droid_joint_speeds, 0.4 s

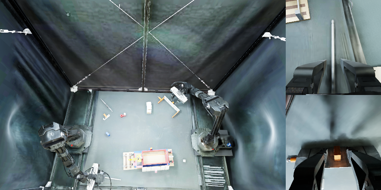R joints -65 19 18 15 57 66, 323 -259 34, -14 17 -97, -76 -65 0, 33. L joints -66 5 50 66 31 -116, -247 250 21, -8 -55 -83, -99 13 1, 28. Camera -229 15 1235, 45 -1 -89, 2 -100 2

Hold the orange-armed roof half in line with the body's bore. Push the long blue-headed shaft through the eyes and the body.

[0.01, 0.04, 0.03, 0.01, -0.07, -0.01, 0.45, 0.04, 0.08, 0.00, 0.13, -0.05, -0.12, 0.55]
